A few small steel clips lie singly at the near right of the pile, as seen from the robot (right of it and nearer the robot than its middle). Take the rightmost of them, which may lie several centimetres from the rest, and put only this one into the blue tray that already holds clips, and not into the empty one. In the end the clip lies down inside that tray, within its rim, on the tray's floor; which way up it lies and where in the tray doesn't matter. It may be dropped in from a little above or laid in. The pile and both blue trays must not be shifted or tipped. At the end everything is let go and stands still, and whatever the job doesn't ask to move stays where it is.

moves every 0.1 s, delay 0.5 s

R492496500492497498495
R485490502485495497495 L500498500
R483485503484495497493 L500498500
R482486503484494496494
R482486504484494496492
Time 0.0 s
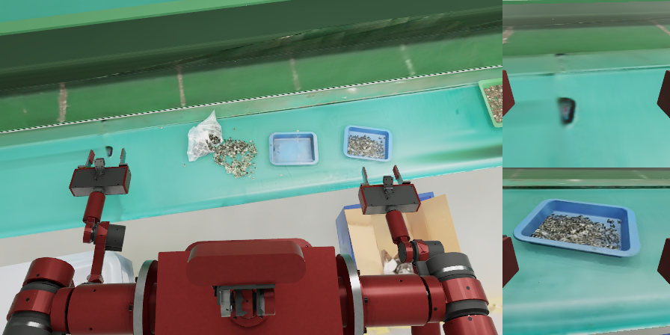C570 R599806359496538592600498505092e618788215 L386803371495536593600499506091e393798227

R483486504484494497493
R482485504484494497492
R482485503484494496493
R482485504484494496493
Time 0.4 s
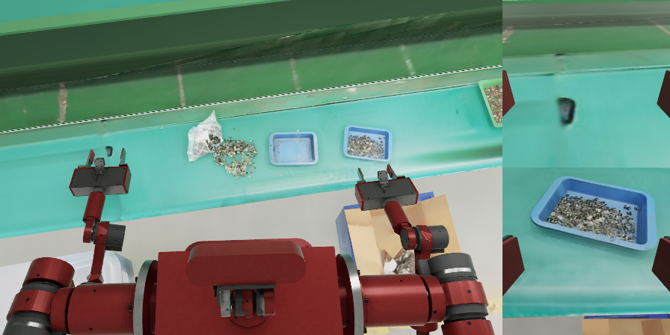C570 R594805358493559581599494513084e617794230 L386803371495536593600499506091e393798227

R482486504484494497494
R481485504484494497492
R481486503483494496493
R481486503484494496492
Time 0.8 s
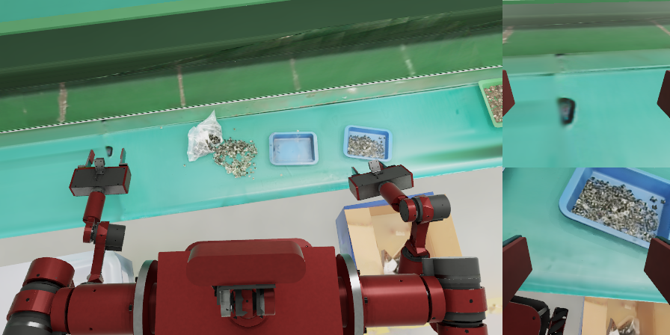C570 R586800358491578561597492524074e613799263 L386803371495536593600499506091e393798227

R482486503484494497493
R489491503491497498500
R496496502
hold
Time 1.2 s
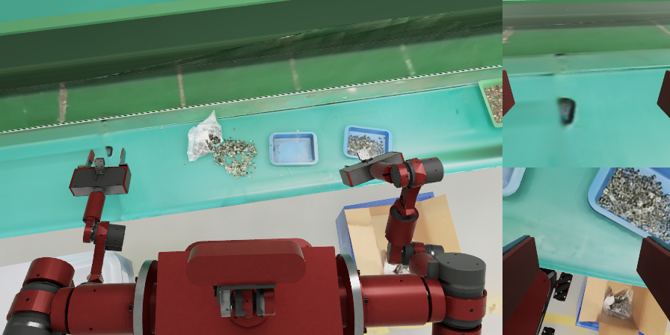C570 R579796358493592537593493535064e605794294 L386803371495536593600499506091e393798227

hold
hold
hold
R493502503499500501500e495500500
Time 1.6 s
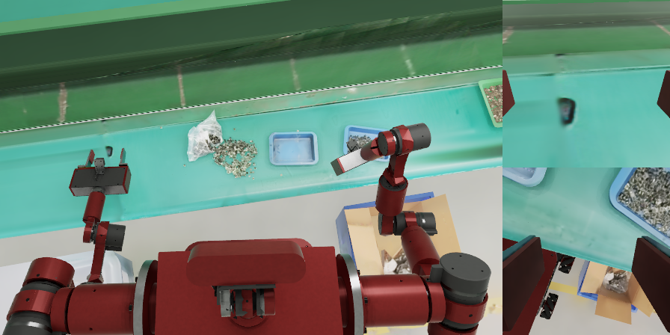C570 R574791359496598520591495542057e599786311 L386803371495536593600499506091e393798227

R476511506496499502500e483501500
R454522509493498502500e469501499
R437530508491498501500e458499498
R428534504491497499500e452497497
R426535498492496497500e451495495
R433531494493496496500e456494494
R448525492495496496500e465494494
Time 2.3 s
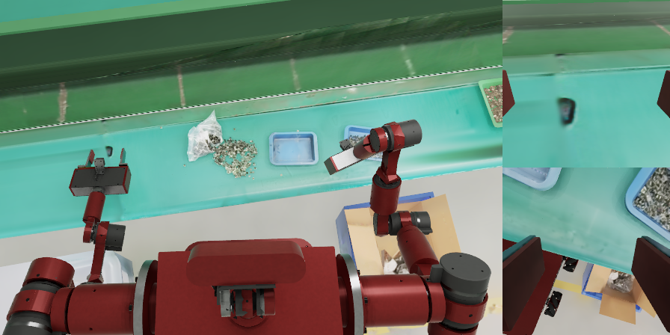C570 R566795360494599515590499543057e593786310 L386803371495536593600500506091e393798227

R468514494498497498500e479496495
R487505497e492499498
R497500499
hold
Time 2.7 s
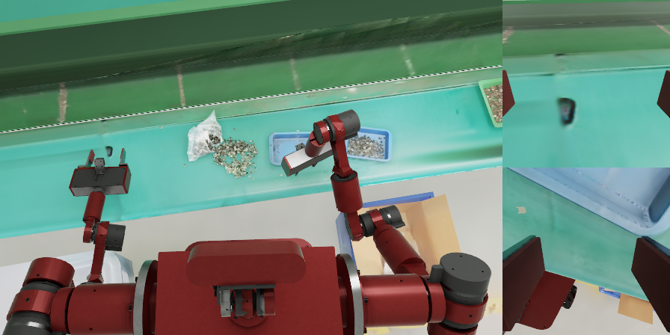C570 R537810360497600502589501546057e575785308 L386803371495536593600500506091e393798227

hold
hold
R500501501500500500465
R499502501500500500465
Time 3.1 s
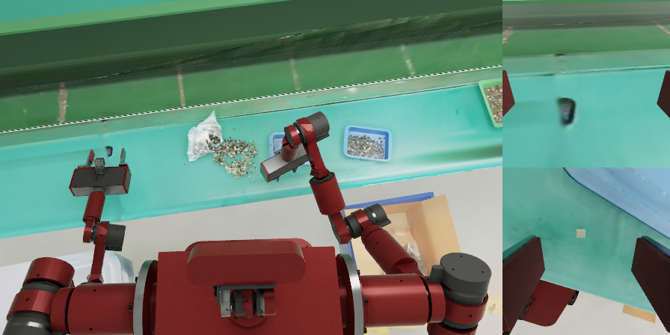C570 R525815357500600499587500549057e567784307 L386803371495536593600500506091e393798227

R499503501500500500490
R499503501
R499503501
R499503501
R499502501500499500500
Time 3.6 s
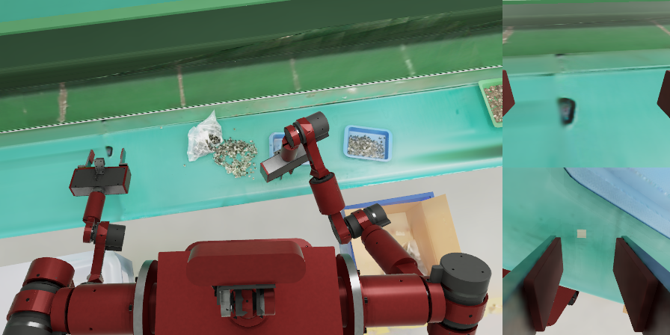C570 R525816357500600499587500549029e567784307 L386803371495536593600500506091e393798227

R499502501
R499503501
R499503501
R499502501
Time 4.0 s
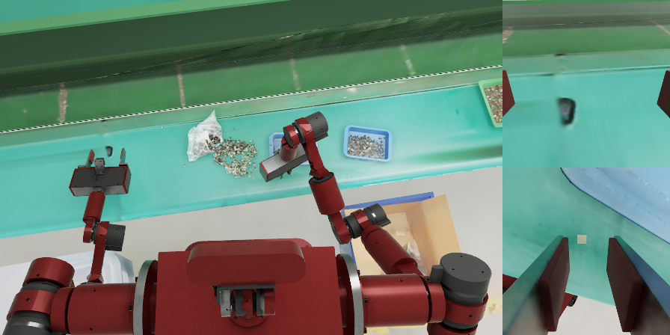C570 R525817358500600499587500549024e567784307 L386803371495536593600500506091e393798227

R499502501500499500500
R499503501
R499503501
R499502501
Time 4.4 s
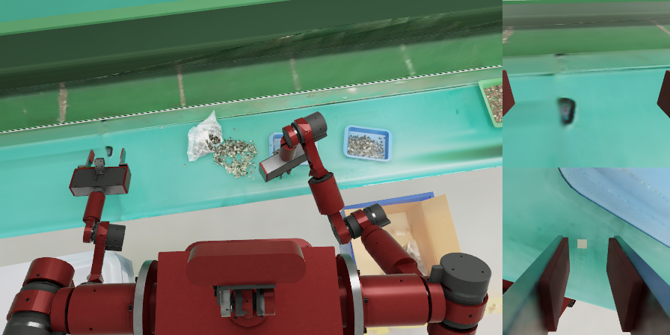C570 R524818358501600499587500549024e567784307 L386803371495536593600500506091e393798227

R499503500
R499503500
R500503500
R500503501
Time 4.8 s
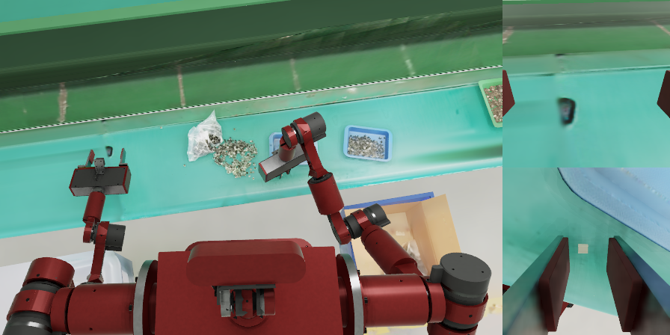C570 R524819359501600499587500550024e566784306 L386803371495536593600500506091e393798227

hold
R500502500
R501503500
R501503500
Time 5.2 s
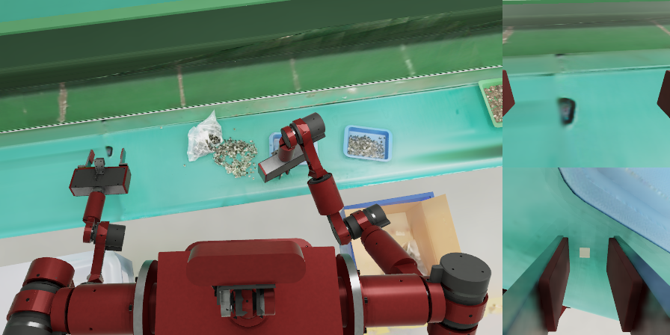C570 R524820359501600499587500550024e566784306 L386803371495536593600500506091e393798227

R500503500
hold
R500500500
hold
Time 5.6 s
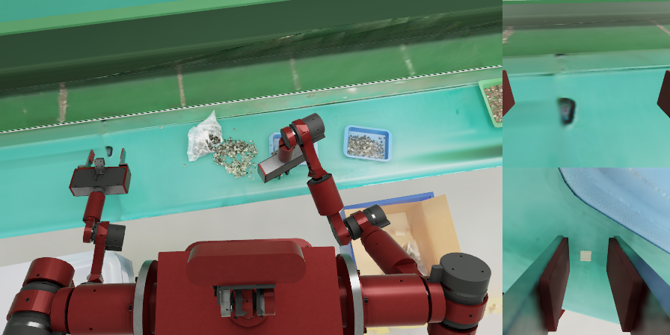C570 R523821359500600499587500550024e567784306 L386803371495536593600500506091e393798227

R500500500
R501499500
hold
R500499500500500500477
R500499500500500500477
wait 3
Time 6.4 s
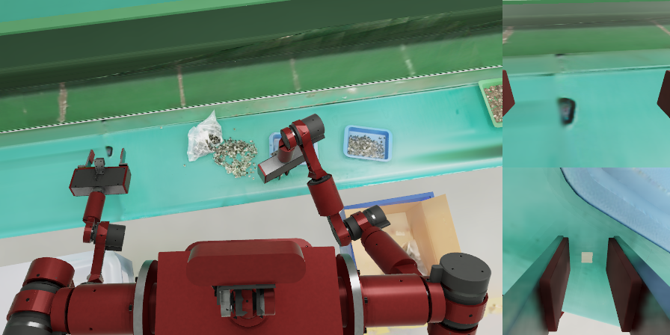C570 R523821359500600499586500550024e567784305 L386803371495536593600500506091e393798227

R500494500
R500488500
R505480502
R509474503
R518474506
R527476509
